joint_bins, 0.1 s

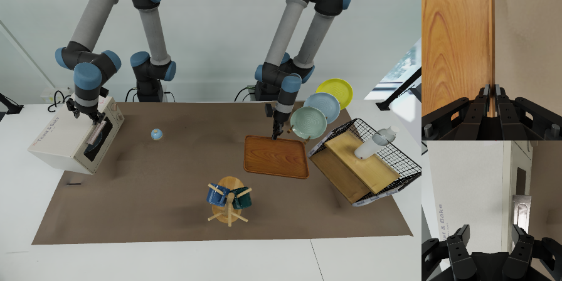R joints -198 -87 109 -115 -120 173, 478 -552 253, -10 -49 -87, 17 85 -50, 60. L joints -211 -85 137 -160 -83 70, 471 323 89, 32 -5 -95, -94 15 -32, 7. Camera 1036 -45 901, -56 3 -83, 4 100 2

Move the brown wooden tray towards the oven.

128 128 128 128 128 128 180 126 129 127 129 129 125 1
